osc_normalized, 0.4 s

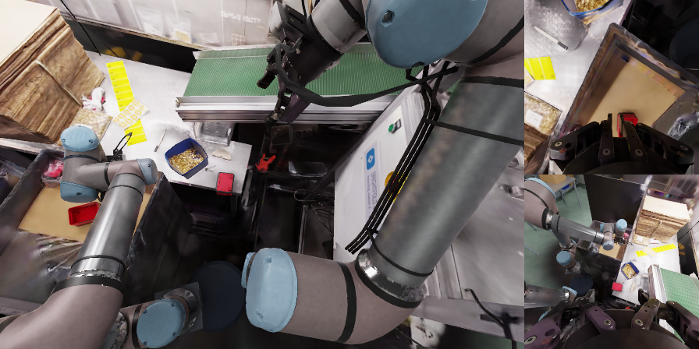R 381 -119 639, 9 43 -90, 99 -9 6, 88. L 504 420 162, 5 29 -96, -99 -11 -8, 17. Camera 80 2 980, 38 -21 -90, -24 -96 12

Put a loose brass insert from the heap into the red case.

[0.000, 0.000, 0.000, 0.000, 0.000, 0.000, -1.00, 0.419, -0.814, -0.133, -0.254, 0.038, -0.035, 0.62]
